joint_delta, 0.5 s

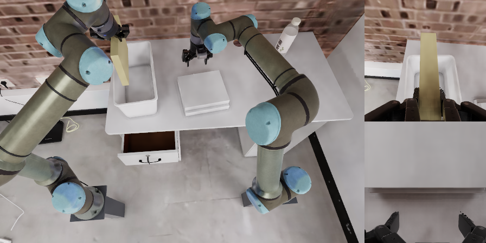R joints 111 -64 65 -94 -91 15, 603 -112 76, 5 1 -100, -11 99 0, 88. L joints 39 -92 70 -87 -66 -230, 517 220 340, 51 1 -86, 5 -100 2, 29. Camera -146 10 914, 45 -3 -89, -7 -100 -1

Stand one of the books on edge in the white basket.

L505488577436502495471
